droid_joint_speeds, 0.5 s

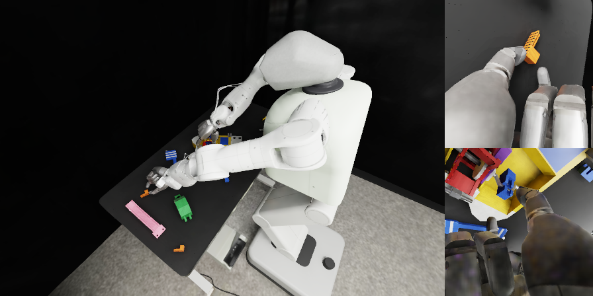R joints 100 -11 -38 76 -85 -1 -15, 464 56 107, 1 2 -100, -86 -51 -2, 47, tips -51 -68 199, -48 -126 200, -24 -79 96, -4 -83 91, 16 -88 80. L joints 78 -25 -45 37 -130 4 -25, 587 406 25, 38 79 -49, 91 -42 3, 29, tips -44 76 197, -44 113 197, -25 76 100, -5 79 94, 14 82 85. Camera -22 656 935, 36 -57 -74, -84 -54 0

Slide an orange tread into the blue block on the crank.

[0.00, 0.00, 0.00, 0.00, 0.00, 0.00, 0.00, 0.47, 0.000, 0.000, 0.000, 0.000, 0.000, 0.000, 0.000, 0.000, 0.000, 0.000, 0.000, 0.000, 0.000, 0.000, 0.000, -0.06, 0.04, 0.01, -0.14, 0.01, -0.06, 0.05, 0.70, 0.000, 0.000, 0.000, 0.000, 0.000, 0.000, 0.000, 0.000, 0.000, 0.000, 0.000, 0.000, 0.000, 0.000, 0.000]
